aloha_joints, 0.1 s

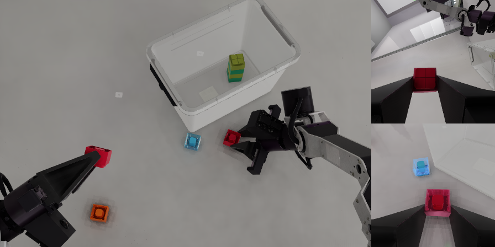R joints 8 117 62 -8 -36 -46, 400 -124 24, 25 64 -72, 91 -41 -5, 31. L joints -4 56 27 53 54 91, 256 131 362, 48 -84 24, 42 -2 -91, 31. Camera 49 11 946, 40 -2 -92, -5 -100 0
[-0.064, 0.981, 0.475, 0.917, 0.949, 1.590, 0.35, 0.148, 2.044, 1.088, -0.143, -0.634, -0.808, 0.35]

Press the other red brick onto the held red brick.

[-0.064, 0.981, 0.475, 0.917, 0.949, 1.590, 0.00, 0.159, 1.882, 1.160, -0.417, -0.676, -0.743, 0.00]
